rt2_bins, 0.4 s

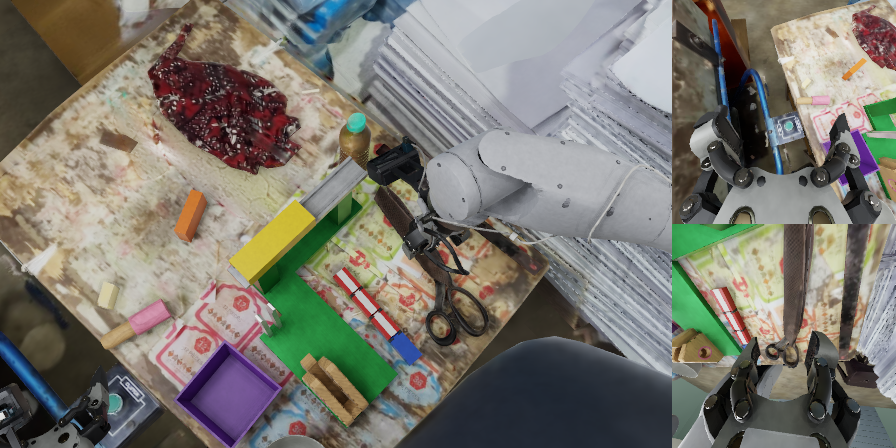R 341 -262 82, 6 11 -99, -12 -99 -11, 65. L 464 247 199, 83 -12 -55, -15 -99 -1, 121. Camera 205 23 998, 25 -21 -95, -64 -77 0

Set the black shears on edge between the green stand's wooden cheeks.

0 119 126 121 129 147 124 140 128 128 128 128 128 128 0
